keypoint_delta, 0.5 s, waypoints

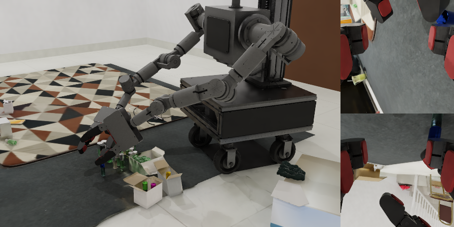R -394 844 1736, -37 49 -79, 93 10 -37, 106. L -381 803 1688, -72 60 34, 51 80 -32, 106. Camera 947, 0 34 94, 100 0 0

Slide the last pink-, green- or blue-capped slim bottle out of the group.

R501500498500500500500500500 L501500498498497502502504498
